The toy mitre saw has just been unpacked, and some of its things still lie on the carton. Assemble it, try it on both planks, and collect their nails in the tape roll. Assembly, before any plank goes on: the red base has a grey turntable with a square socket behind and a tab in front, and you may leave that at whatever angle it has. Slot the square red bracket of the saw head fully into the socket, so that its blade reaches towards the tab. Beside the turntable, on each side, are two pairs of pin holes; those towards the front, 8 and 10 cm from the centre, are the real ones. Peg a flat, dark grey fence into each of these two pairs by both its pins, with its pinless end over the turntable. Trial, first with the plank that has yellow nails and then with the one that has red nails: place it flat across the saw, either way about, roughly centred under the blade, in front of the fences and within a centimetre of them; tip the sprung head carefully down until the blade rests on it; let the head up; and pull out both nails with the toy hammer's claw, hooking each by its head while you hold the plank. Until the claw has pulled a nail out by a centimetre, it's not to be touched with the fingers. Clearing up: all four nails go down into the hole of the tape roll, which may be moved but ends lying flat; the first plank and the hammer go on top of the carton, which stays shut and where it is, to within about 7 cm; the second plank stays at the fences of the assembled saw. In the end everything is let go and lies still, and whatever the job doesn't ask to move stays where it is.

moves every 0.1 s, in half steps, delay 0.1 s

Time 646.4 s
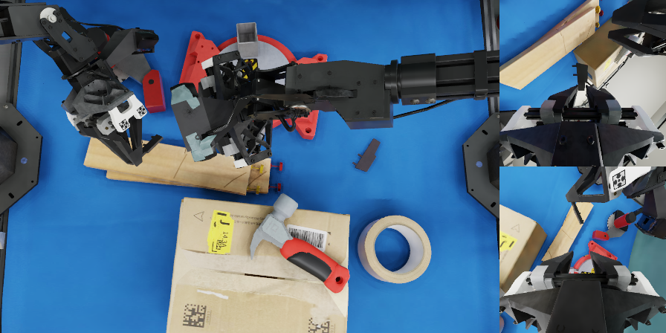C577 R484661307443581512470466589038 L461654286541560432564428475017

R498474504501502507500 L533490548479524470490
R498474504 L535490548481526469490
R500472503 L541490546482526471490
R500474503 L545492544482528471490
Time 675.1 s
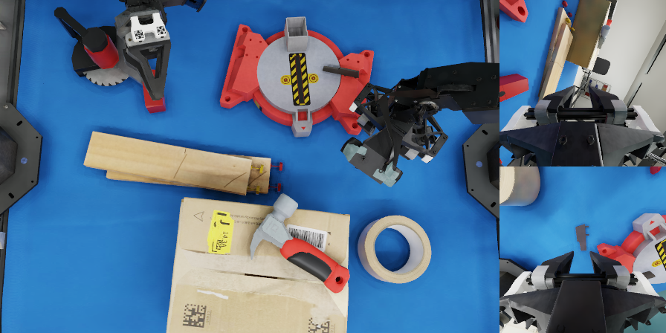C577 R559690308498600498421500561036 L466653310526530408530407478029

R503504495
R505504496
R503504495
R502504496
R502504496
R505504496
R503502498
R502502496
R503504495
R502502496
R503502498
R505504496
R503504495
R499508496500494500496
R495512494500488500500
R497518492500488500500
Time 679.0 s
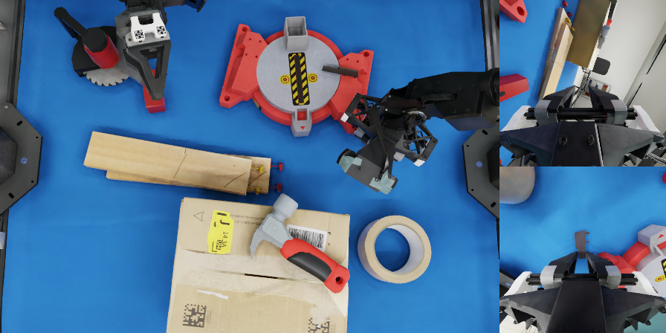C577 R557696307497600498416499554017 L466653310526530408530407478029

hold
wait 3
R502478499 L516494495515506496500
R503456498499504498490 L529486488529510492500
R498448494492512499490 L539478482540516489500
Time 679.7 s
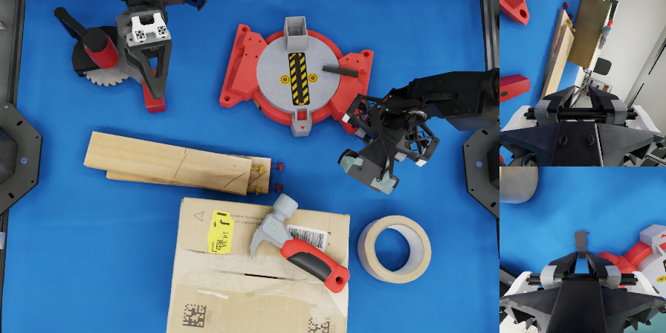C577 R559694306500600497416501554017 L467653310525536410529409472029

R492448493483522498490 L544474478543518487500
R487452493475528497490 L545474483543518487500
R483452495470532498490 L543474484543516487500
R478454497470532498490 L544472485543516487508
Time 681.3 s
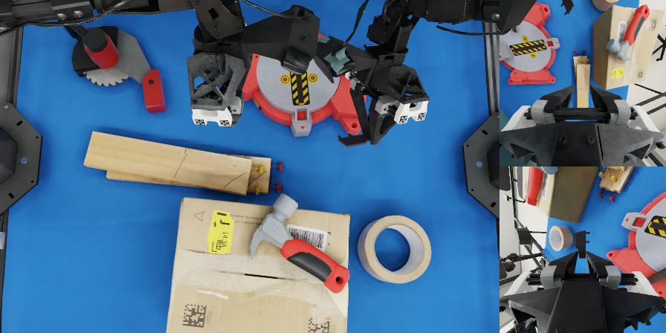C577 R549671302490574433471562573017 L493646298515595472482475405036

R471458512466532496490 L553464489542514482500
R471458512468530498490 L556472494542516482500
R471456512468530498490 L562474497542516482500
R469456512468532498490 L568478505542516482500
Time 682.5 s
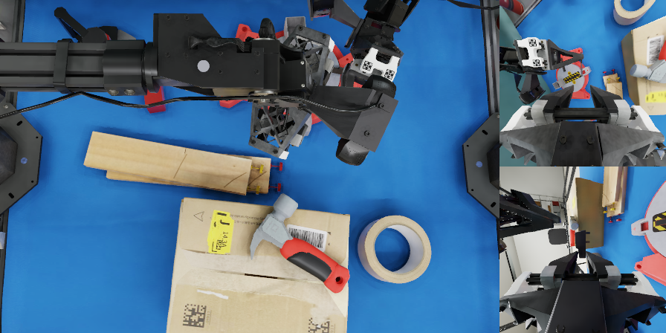C577 R536657301460537416509593536017 L516647303530594517461528412036

R494506505 L519504505502502493500
R497512505 L518508506503502495500
R498508504 L515504506503500495500
L511506507
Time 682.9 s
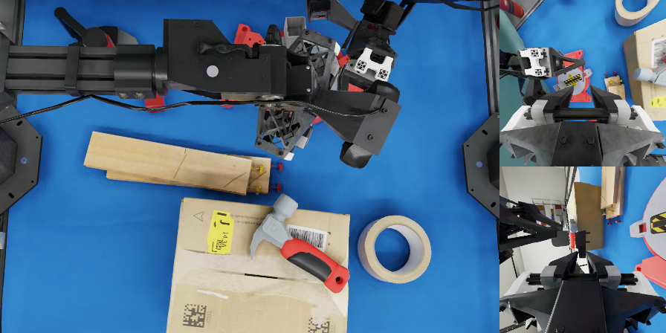C577 R536660301460536416510593535017 L518649303531594517460529413036

R500494503 L509506505
R498492504 L507512505
R498490504 L504514505
R500492503 L504508505
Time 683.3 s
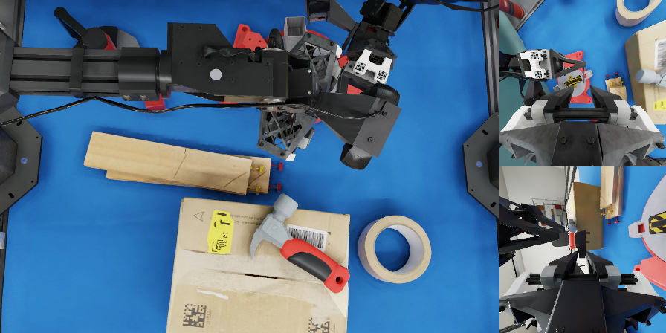C577 R536660301460536416510593535017 L519651303532593517460530413036

R500492503 L504504505
R498492504 L504500505
R498494504 L505498503
R500492503 L504498505
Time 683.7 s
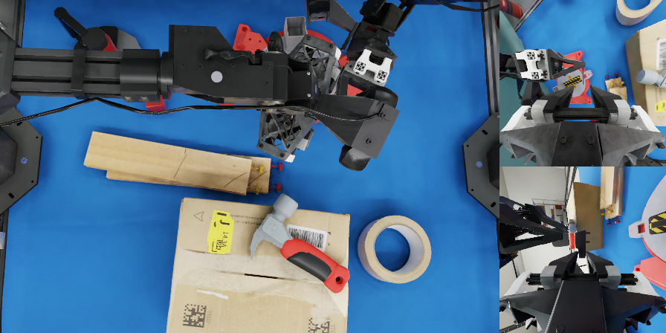C577 R536660301460536416509593535017 L519652303532593517460530413036

R500492503 L504498505
R500494503 L502496503
R500492503 L504496505
R500494503 L504494505
R500494503 L504496505
R500494503 L504494505
R500492503 L504494505
R500492503 L504494505
R500494503 L504494505
R500494503 L502498503501498492500
R500494503 L501502502500500487500
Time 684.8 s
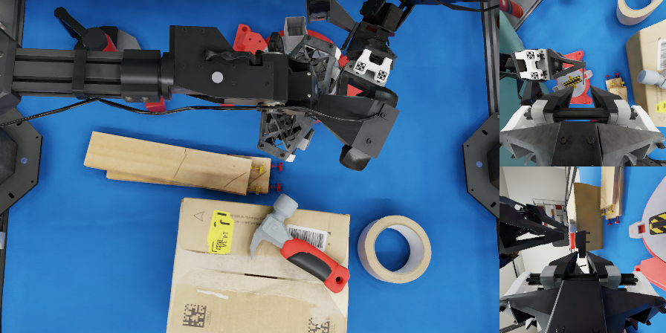C577 R536660301459535416509593535017 L519653303532593518461530413036

R500494503 L501502502499500488500
R500496503 L504492502499500488500
R498496501 L505492503499500493500
L505494506
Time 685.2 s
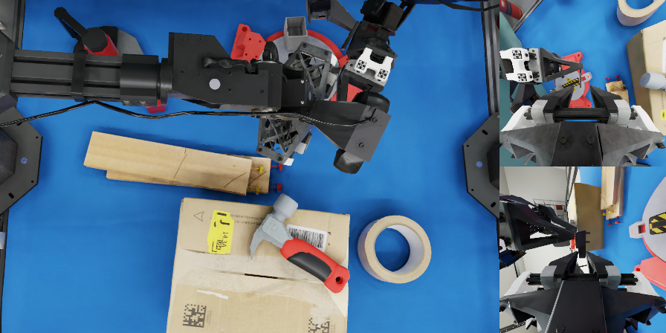C577 R536660301459535416509594534017 L520657303535592517461531413036

L506494508
L506500508
L508506507
L508510507
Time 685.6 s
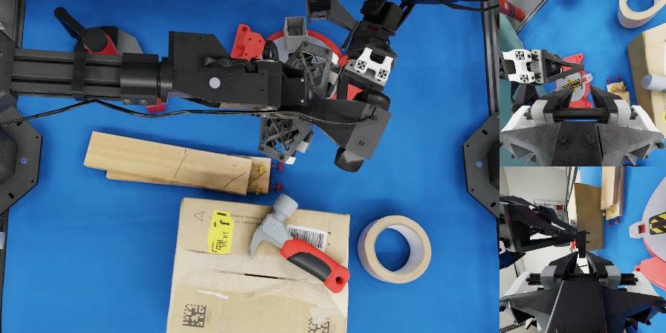C577 R536660301459535416509594534017 L521657304537591517461532413036

L505512506
L503510508
L502506506
L502504506
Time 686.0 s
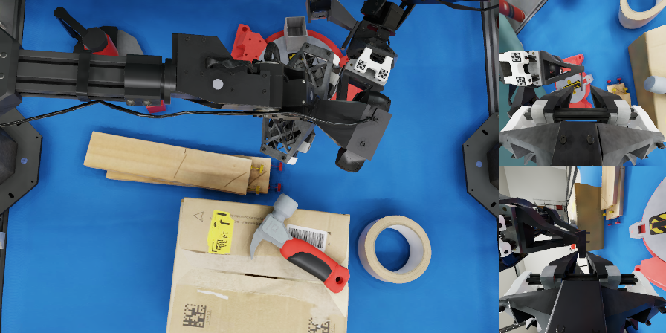C577 R536659301459535416509593534017 L522658304537591517461532413036

L500506503
L498508501500500503500
L498506501
hold
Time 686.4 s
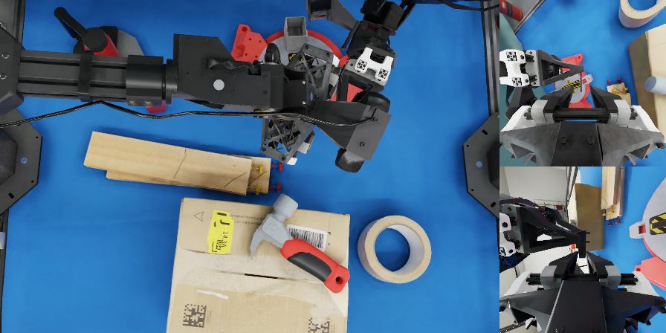C577 R536659301459535416509593534016 L521660304536592517461531413036

hold
L502498503
L502496503
L502496503
L503496500
L503496500
L503496500
L503496500
L503496500
L503496500
L503496500
L503498500499500498464
L501498502500500500464
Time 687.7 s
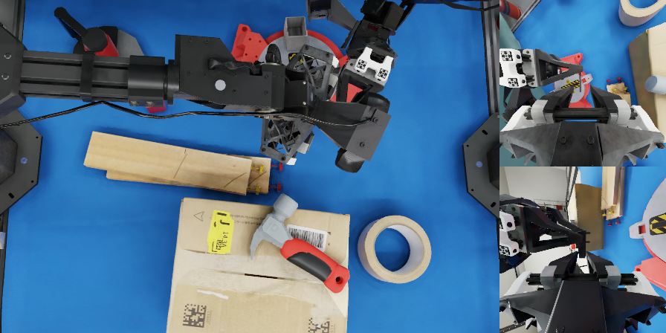C577 R536659301459535416509593534016 L521660304536592517461531413023

L501498502500500500478
hold
L499500496
hold
L499500496
L499500496
L499500496
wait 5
R501500502500500500515
R501500502500500500515
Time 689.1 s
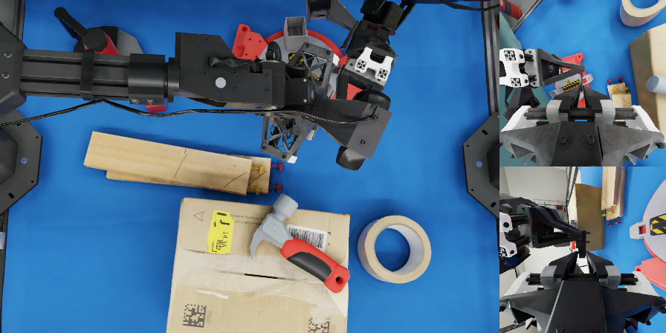C577 R535659301459535416508593535018 L521659304536592517461531413003

R501500502500500500512
hold
hold
hold
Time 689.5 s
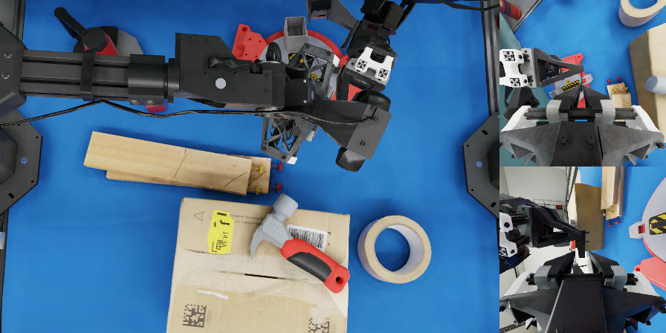C577 R536659301459535416509593535030 L521660304536592517461531413003

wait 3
R502498506
R504496512
R514488527 L496500501
R521484537 L488500501497500500498
R537482537 L467500513492498499498
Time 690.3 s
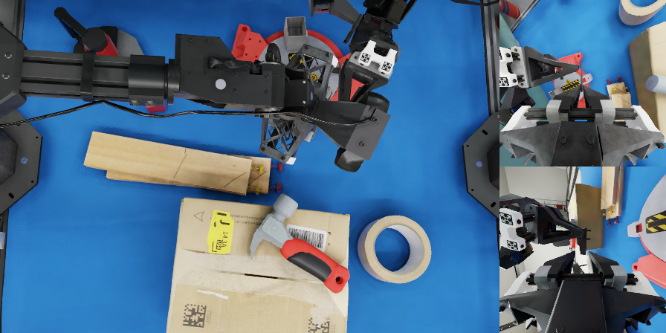C577 R538658305459535416508594535030 L520661304535592516461530413003

R550482532 L450500524487496500498
R553486522 L444502549484492500498
R554490514 L443508563483490501498
R549494507 L449508561484490500498
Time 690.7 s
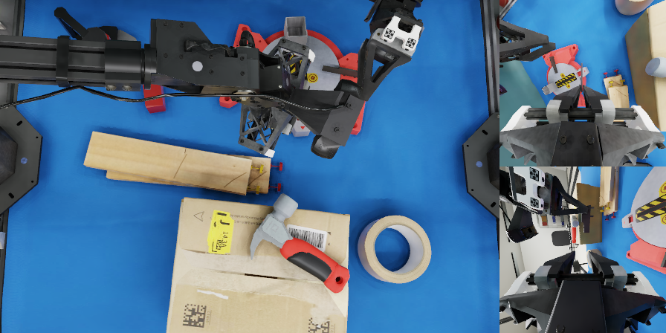C577 R546654311458535416508593535030 L511663309533594509462522410003

R531498501 L458512566484490500498
R516502495 L465516568484488500498
R507504492 L468520573483488501498
R504504492 L469522578483486501498
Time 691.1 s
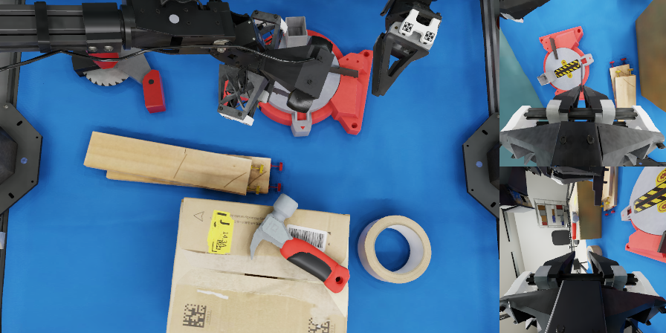C577 R549654312458535416508593535030 L504666319532595502467513407003

R504502492 L473524579483486501498
R504502492 L477530577483486501498
R504502492 L480538569484488502498
R503504495 L483540559487490506498
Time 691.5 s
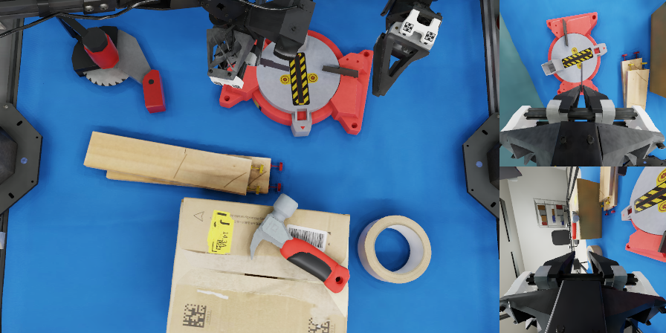C577 R549654312458535416508593535030 L500669332533594496473505404003

R505506493 L489536547487490506498
R502504496 L496526537490494503498
R502502496 L503522530493496501498
R502502496 L505520526496496501498
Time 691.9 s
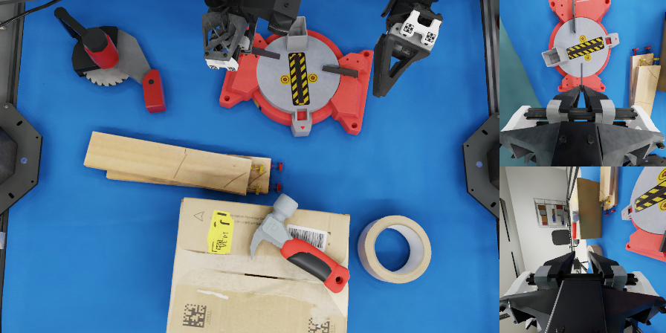C577 R550654311459535416508593535030 L498674337530595491477499403003

R502502496 L506518521
R502504496 L505514519496498501498
R502504496 L504510515
R500504497 L504512515
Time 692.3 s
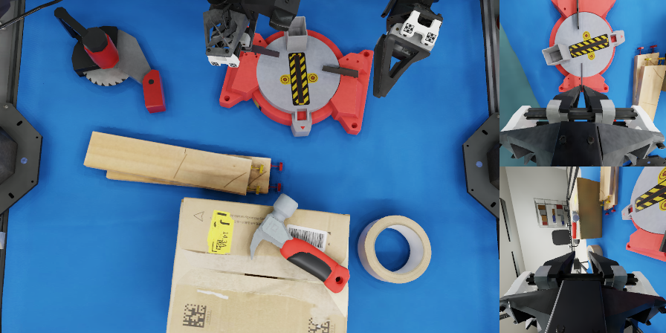C577 R550654311459535416508593535030 L498676339529595490478497403003

R500502497 L504516512
L506518508
L505514509
L503510508
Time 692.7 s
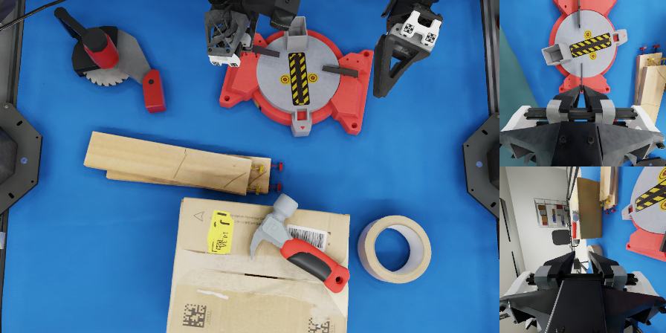C577 R550654311459535416508593535030 L498678340529595490478497403003

R500502497 L502508506
L501506507
L502506506
L501504507
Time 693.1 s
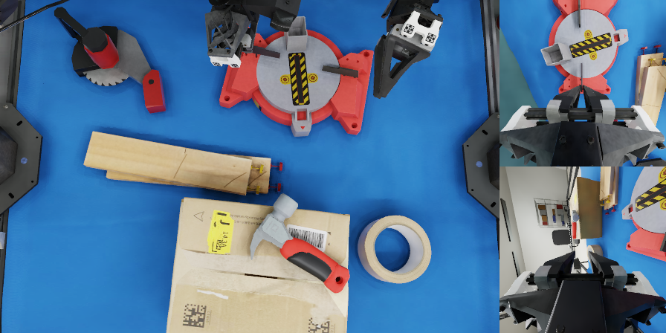C577 R550654311459535416508593535030 L498679340529595490478496403003

L501504504
L502502506
L502502506
L502502506
L502502506
L502502506
L502502506
L502500506
L502498506
L501498504
hold
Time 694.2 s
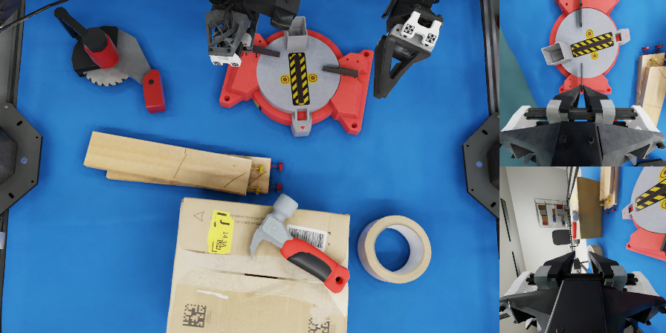C577 R550654311459535416508593535030 L498679340529595490478496402003

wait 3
L500502500
L500506500
L500508500
L497512500
L497512500
L497514500
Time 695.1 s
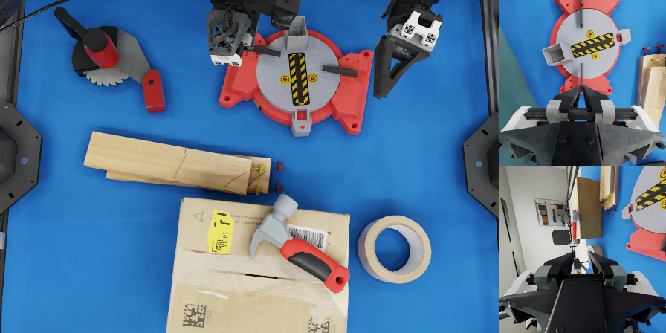C577 R550654311459535416508594535030 L499679341530595490478497403003

L496518498
L493518498
L492518496
L492520496
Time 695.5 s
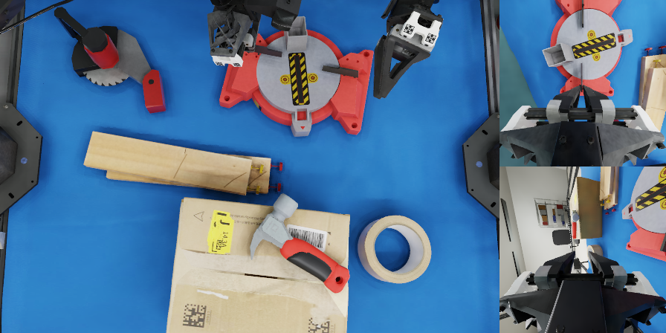C577 R550654311459535416508594534030 L499681341531595490478497402003

L492516496
L491514495
L491512495
L491512495
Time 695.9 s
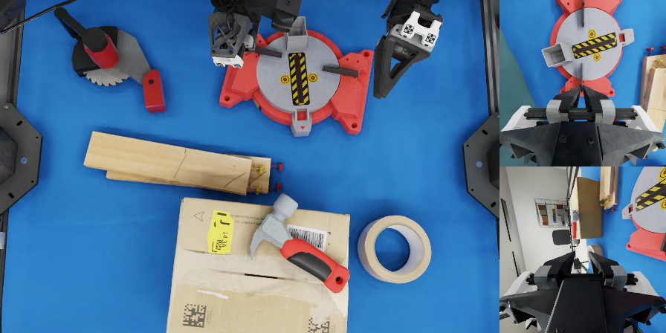C577 R550654311459535416508594534030 L499682341531595490478497402003

L491512495
L491512495
L492510496
L491512495
L491512495
L491512495
L491512495
L491512495
L492510496
L492510496
L491510495
L488510494
L485510491
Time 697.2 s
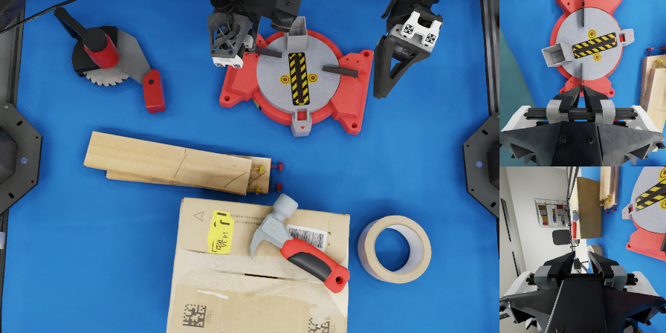C577 R550654311459535416508594534030 L499682341531595490478497402003

L484508492
L484508492
L487508493
L489508496
